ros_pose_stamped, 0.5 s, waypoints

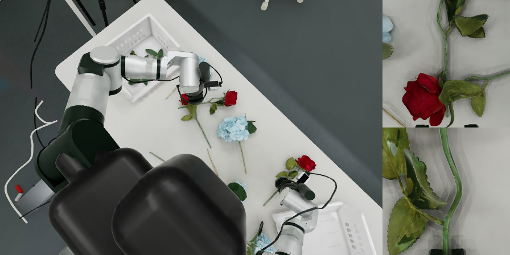R 412 -349 19, 30 0 -95, -1 -100 0, 4. L 384 234 157, 9 -7 -99, -55 -83 1, 24. Camera 153 20 1056, 13 13 -98, 72 -69 0
right_pose: {position: {x: 0.4121, y: -0.3488, z: 0.0195}, orientation: {x: 0.988, y: -0.002, z: 0.152, w: 0.002}}
right_gripper: {position: 0.0044}
left_pose: {position: {x: 0.3842, y: 0.2340, z: 0.1570}, orientation: {x: 0.956, y: -0.289, z: 0.051, w: 0.020}}
left_gripper: {position: 0.0241}

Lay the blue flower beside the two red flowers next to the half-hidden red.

right_pose: {position: {x: 0.4140, y: -0.3465, z: 0.0198}, orientation: {x: 0.988, y: -0.002, z: 0.155, w: 0.000}}
right_gripper: {position: 0.0242}
left_pose: {position: {x: 0.3838, y: 0.2332, z: 0.1563}, orientation: {x: 0.957, y: -0.286, z: 0.048, w: 0.019}}
left_gripper: {position: 0.0238}
